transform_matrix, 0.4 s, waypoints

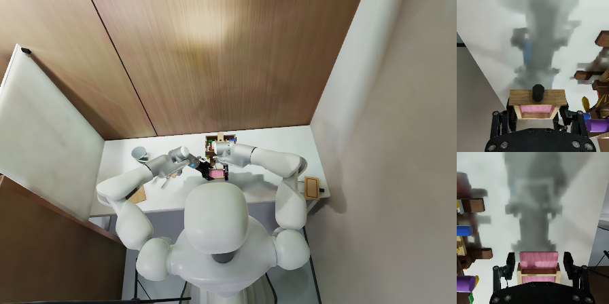R 451 -30 128, 1 1 -100, -100 1 -1, 67. L 453 51 132, 0 -51 -86, 100 -1 0, 60. Camera -136 -29 1298, 52 -2 -85, -7 -100 -3
right matrix: -0.006 -1.000 0.006 0.451 -1.000 0.006 0.008 -0.030 -0.008 -0.006 -1.000 0.128; gripper: 0.067
left matrix: 0.007 1.000 -0.003 0.453 0.863 -0.008 -0.506 0.051 -0.506 0.001 -0.863 0.132; gripper: 0.060

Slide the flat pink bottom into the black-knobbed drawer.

right matrix: -0.011 -1.000 0.009 0.453 -1.000 0.011 0.004 -0.033 -0.004 -0.009 -1.000 0.164; gripper: 0.068
left gripper: 0.019
